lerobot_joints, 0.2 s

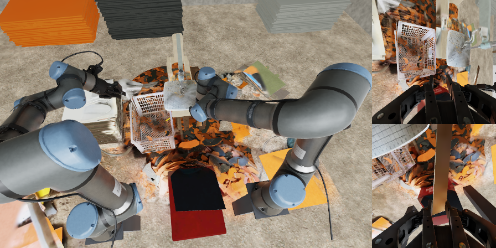R joints -51 -107 -110 -60 102 59, 436 -124 64, -23 8 -97, -36 -93 1, 30. L joints -71 -97 -110 -60 56 13, 576 281 195, 22 -52 -83, 1 -85 53, 31. Camera -74 17 934, 50 -6 -86, -13 -99 0
{"right_j1.pos": -50.6, "right_j2.pos": -106.9, "right_j3.pos": -110.5, "right_j4.pos": -59.6, "right_j5.pos": 102.2, "right_j6.pos": 59.1, "right_grip.pos": 35, "left_j1.pos": -71.5, "left_j2.pos": -96.8, "left_j3.pos": -109.9, "left_j4.pos": -59.8, "left_j5.pos": 56.0, "left_j6.pos": 12.7, "left_grip.pos": 35}

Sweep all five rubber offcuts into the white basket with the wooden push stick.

{"right_j1.pos": -52.3, "right_j2.pos": -108.5, "right_j3.pos": -110.2, "right_j4.pos": -58.4, "right_j5.pos": 102.0, "right_j6.pos": 58.3, "right_grip.pos": 0, "left_j1.pos": -71.5, "left_j2.pos": -96.8, "left_j3.pos": -109.9, "left_j4.pos": -59.8, "left_j5.pos": 56.0, "left_j6.pos": 12.7, "left_grip.pos": 35}
